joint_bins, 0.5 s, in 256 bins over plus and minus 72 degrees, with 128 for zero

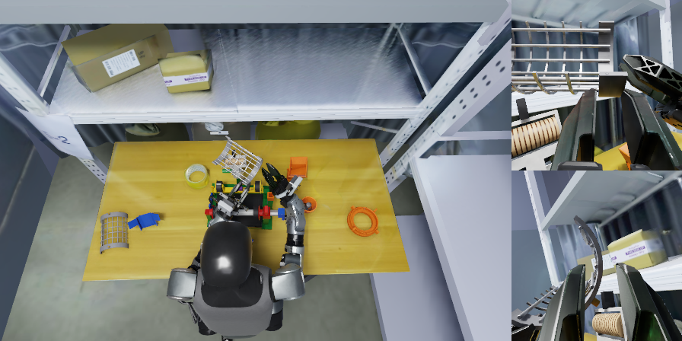R joints -36 -9 -14 -2 45 10 47, 357 -89 291, 57 59 58, 81 -52 -27, 21. L joints -22 3 -20 -19 -3 -4 -11, 315 -23 263, 70 -54 47, -57 -82 -10, 18. Camera -82 -38 1116, 46 -2 -89, 0 -100 2

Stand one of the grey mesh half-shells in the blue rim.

120 129 130 132 126 129 123 64 128 128 128 128 128 128 128 0
